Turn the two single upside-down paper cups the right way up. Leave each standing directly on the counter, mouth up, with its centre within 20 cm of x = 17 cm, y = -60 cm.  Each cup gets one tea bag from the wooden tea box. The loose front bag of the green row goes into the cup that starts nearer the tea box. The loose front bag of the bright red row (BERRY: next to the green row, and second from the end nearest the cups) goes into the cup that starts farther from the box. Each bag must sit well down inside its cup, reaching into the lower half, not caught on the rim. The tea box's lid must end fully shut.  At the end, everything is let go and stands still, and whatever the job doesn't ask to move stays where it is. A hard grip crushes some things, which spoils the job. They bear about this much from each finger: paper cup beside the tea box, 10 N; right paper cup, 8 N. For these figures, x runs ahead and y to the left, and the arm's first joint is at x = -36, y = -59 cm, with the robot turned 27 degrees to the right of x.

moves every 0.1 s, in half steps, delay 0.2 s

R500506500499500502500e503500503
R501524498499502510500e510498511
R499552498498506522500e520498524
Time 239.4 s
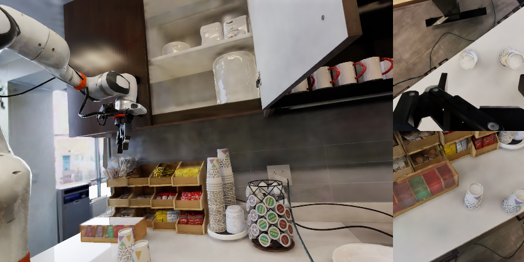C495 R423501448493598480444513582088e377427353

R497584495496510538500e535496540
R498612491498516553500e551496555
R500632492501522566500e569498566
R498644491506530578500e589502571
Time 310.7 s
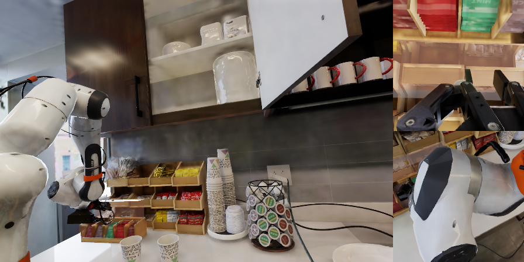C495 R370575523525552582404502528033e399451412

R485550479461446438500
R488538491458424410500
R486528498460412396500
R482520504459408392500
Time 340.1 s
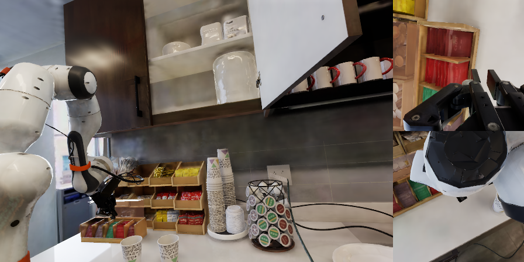C495 R389580500526586544484549414016e395441401

R478534552530500510500
R478542558532500511500
R479546563532500511500
R485544564527502507500
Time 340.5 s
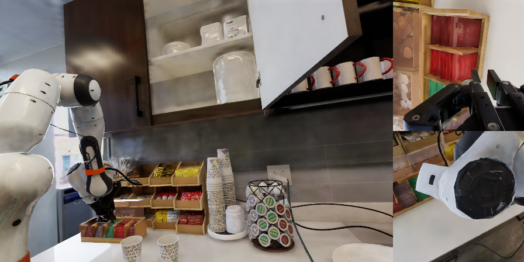C495 R387584503522581554483558420016e396445406

R492536560519504505500
R500526556514504504500
R505516549512504501500
R507510543510502501500
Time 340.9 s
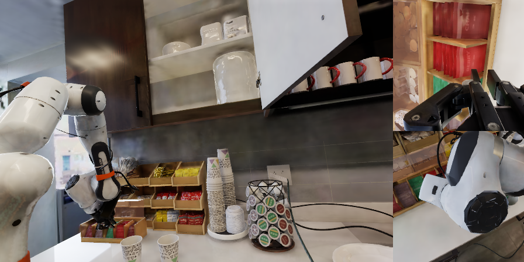C495 R384592508519575563482566427016e397451412

R507508537510502501500
R505506535510502501500
R506506533508504500500
R504506532508504500500
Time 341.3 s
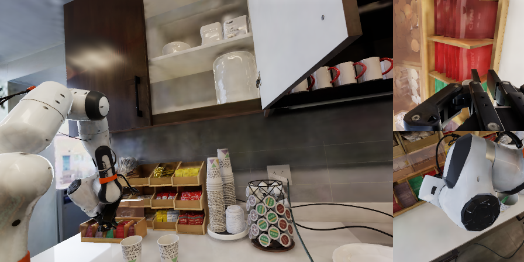C495 R385595512519573565482568429016e398454416

R503502528508502502500
R502498523506502502500
R505496520506502502500
R505492520506504500500
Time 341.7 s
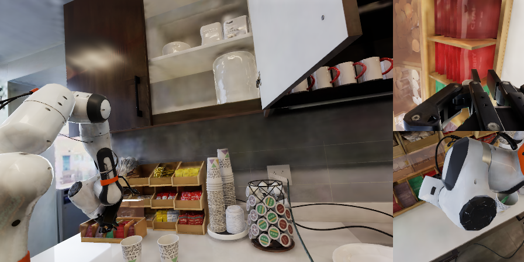C495 R385596514519572566482569430016e398456417

R504492518506504500500
R504492518
R502492515
R504492516
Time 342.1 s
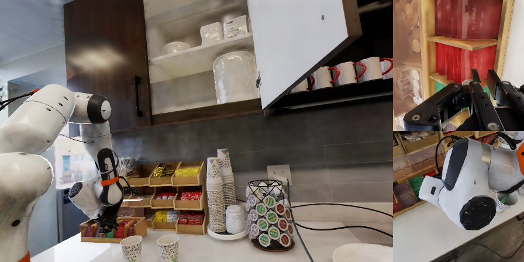C495 R385597514519572567482569430016e398456417

R504492516
R504492516
R504492516
R504492516
R503494513
R502496509
R503498505
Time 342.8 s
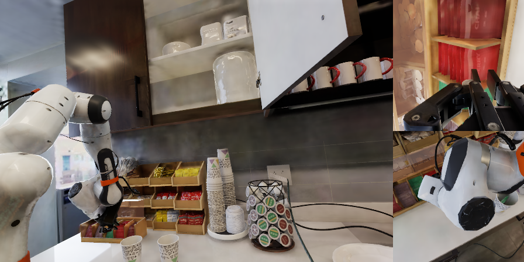C495 R385596516519571568481570432016e399457417

R502500501
hold
hold
hold
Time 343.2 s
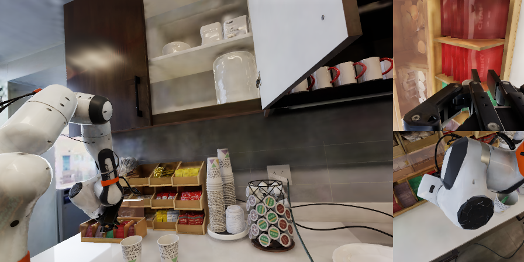C495 R385596516520570568480571432016e400457417

R503508513498498499532
R506512524498498499532
R509516527498498499529
R507522520498498499519
R505526512496498499510
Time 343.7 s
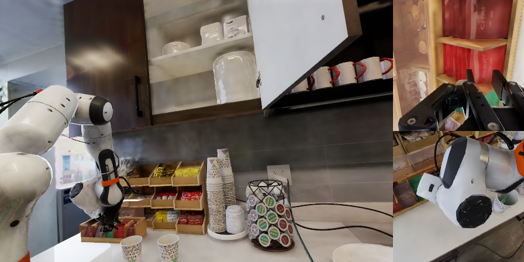C495 R386596518520570569480571433033e400458418

R502526507
R501524504
R503520503497496497500
R503518503499496498500
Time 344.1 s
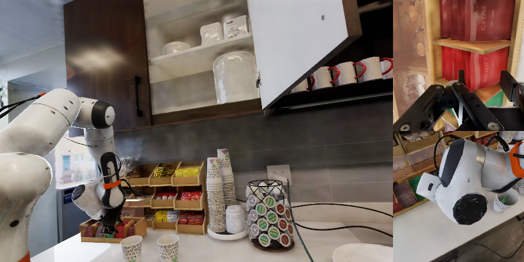C495 R386599520520570568478571433049e401461420

R504516501499496496500
R504514501
R504512501
R502512501
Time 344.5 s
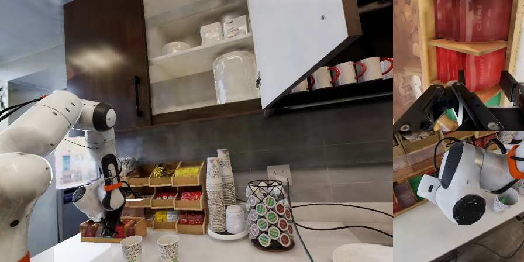C495 R386601520520571568479571433049e401463421

R502508501
R502506501
R500504500
hold
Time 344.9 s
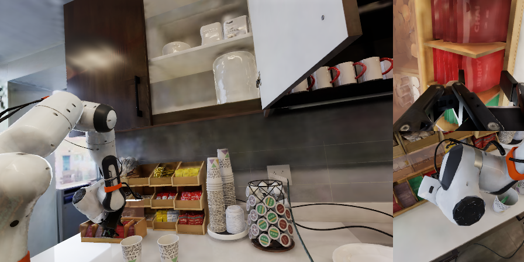C495 R386603520520571568479571433049e401463422

hold
hold
hold
hold
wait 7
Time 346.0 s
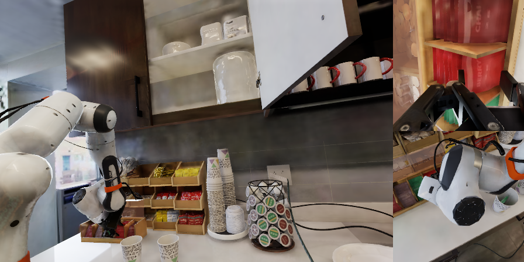C495 R386603521520570568480571432049e401464422

R498502493
R497500489
R496500484
R495500480
R493498473
R492498469
R492498469
R491498471
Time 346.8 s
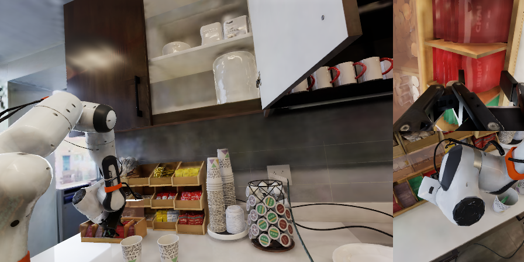C495 R386603521520570568481571432049e401464422

R493498471
R493500473
R493500473
R493500473
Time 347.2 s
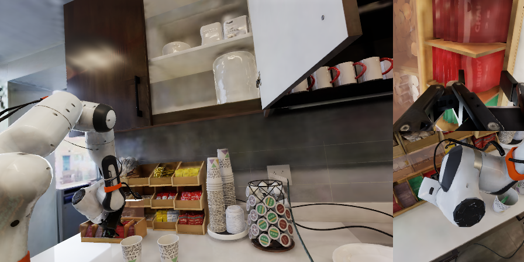C495 R386603520520570568482571432049e401463422

R493500473
R493500473
R494500476
R496500478
R496500482
R497502487
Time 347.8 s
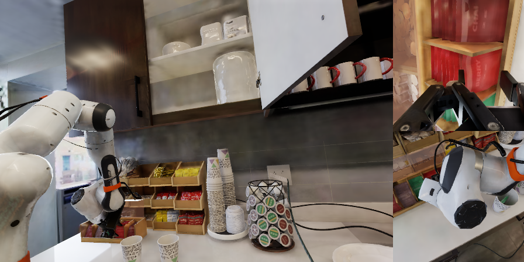C495 R386603519520570568482571432049e400463422

R499502489
R498502491
R498502491
R498502491
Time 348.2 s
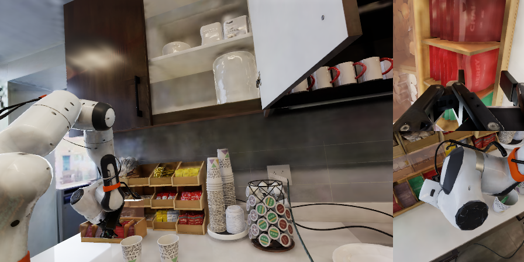C495 R386602518520570568482571432049e400462421

R498502491
R498502491
R498502493
R500502494
R499502496
R499502496
R499502496
R499502496
R499502496
R499502496
R499502496
R499502496
R499502496
R498502491
R496502484
R494502482
R493502480
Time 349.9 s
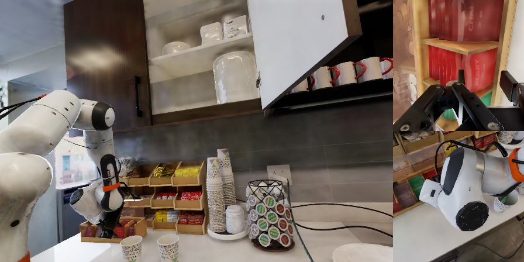C495 R385602517520570568481571432049e400462421

R494498482
R495496486
R498488491
R499482498
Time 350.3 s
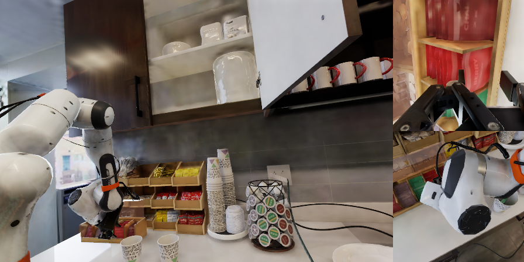C495 R385602515520571568481571432049e400461420

R502476507
R504472516
R507476527
R511478536
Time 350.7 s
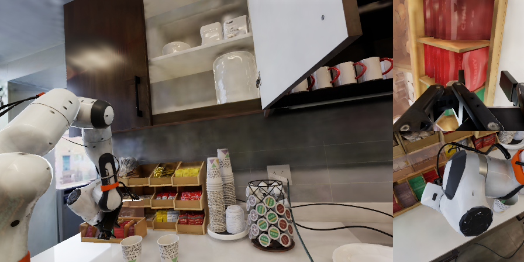C495 R385602514520571568482571432049e400460420

R511488538
R511500538
R507512529
R504520522
R501518513
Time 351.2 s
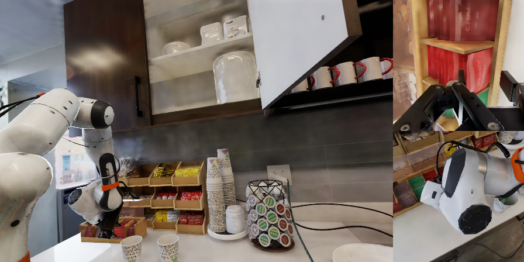C495 R385602515520570568481571432049e400461420

R501510511
R501500513
R501492513
R502486509
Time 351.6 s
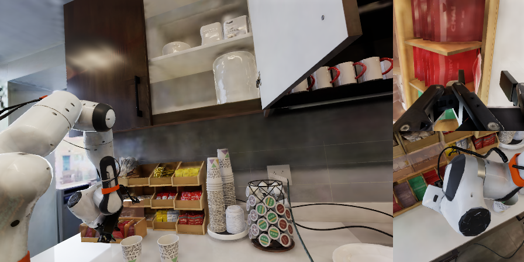C495 R385607513519572566481569430049e400463422

R500484506
R499480504
R498478508506500500500
R499474512506500500500
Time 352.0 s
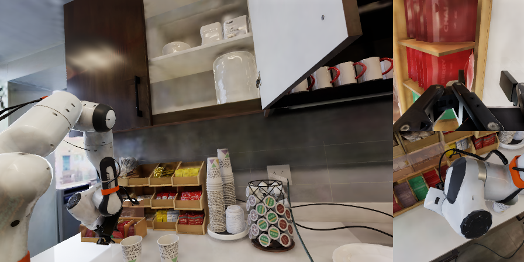C495 R384608512519573566481569430049e400463422

R502472517506500500500
R503470519508502500500
R503470521508502500500
R503470521508502500500
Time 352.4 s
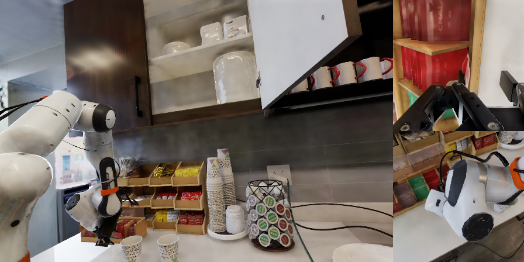C495 R384609510519573566481568429049e400463422

R503470521506500500500
R503470519506500500500
R503470519506500500500
R503470519506500500500
R503470519506500500500
R503470519506500500500
R503472519506502500500
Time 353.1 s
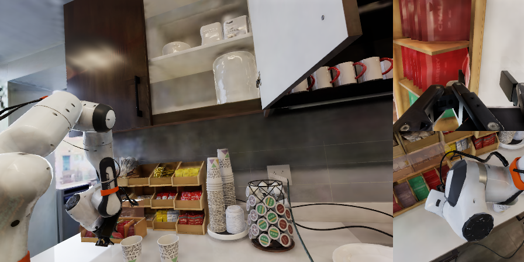C495 R384609510519573566481568430049e400463422

R504480516
R504490507
R503498503
hold
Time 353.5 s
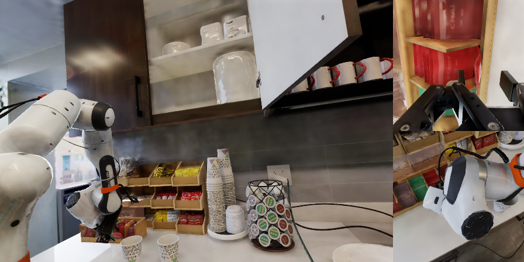C495 R384605513519571568481570431049e400462421

hold
R502500501500500500460
R502500501500500500460
R502500501500500500460
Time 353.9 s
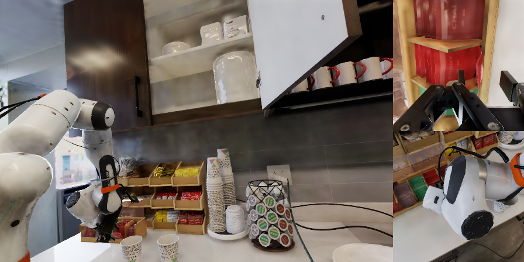C495 R384605513519571568481570432047e400462421

R502502501500500500465
R502502501500500500475
R502500501500500500485
R502502501500500500494
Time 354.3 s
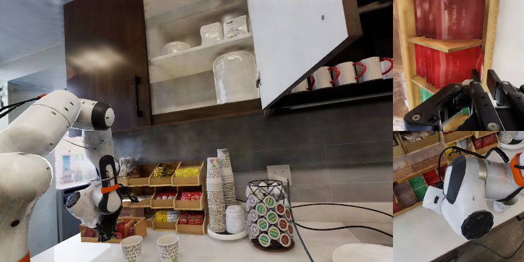C495 R384605513519571568481570432011e400462421

R502502501500500500495
R502502501500500500495
hold
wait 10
R496492491
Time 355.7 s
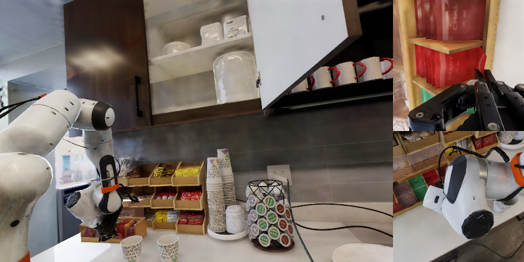C495 R384605513519571568481570432006e400461421

R494480482
R493464471
R490450460
R508428446486502496495
R525410436475504493495
R551398435461504490495
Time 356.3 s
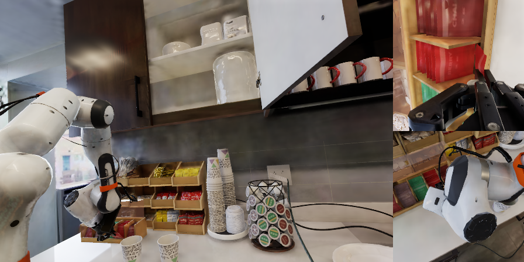C495 R383603510519571568481570431006e400458419

R565398443458504487495
R552412460466502489495
R542422466469500492495
R527440470474498495495
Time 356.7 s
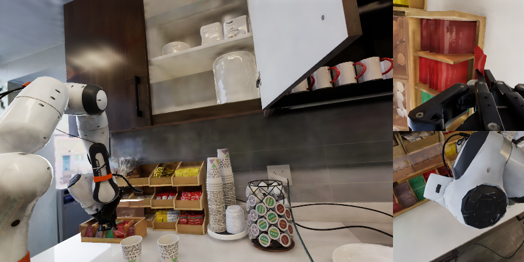C495 R391592503525581553481558421006e398449411

R531440469471498494495
R528446474474496495495
R548434467471498494495
R546442469476498496495
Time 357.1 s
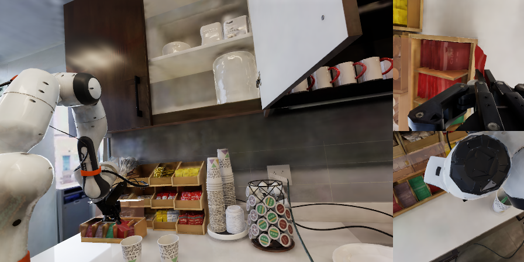C495 R397585498529587540482546413006e397443404

R568430456470498496495
R572434449471498499495
R577436446473498501495
R577440446476496504495
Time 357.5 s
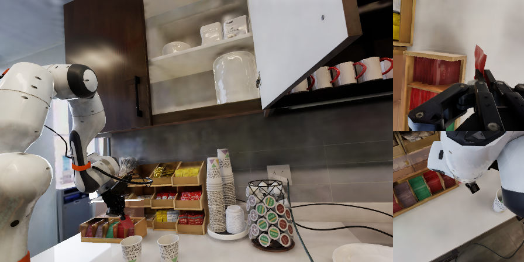C495 R405579493531591527482533407006e397439397

R555452459484496504495
R552462460488496507495
R555468457491498510495
R563470451492498514495
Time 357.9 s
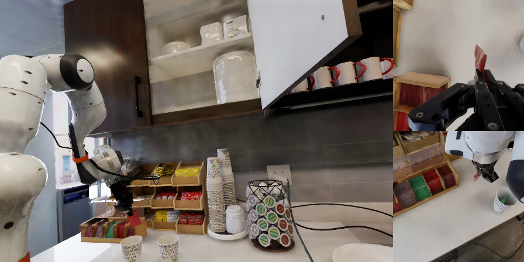C495 R416573485531594515482521404006e398435390

R553470465495498511495
R555470465499498512495
R555472463498496514495
R561474458500496516495
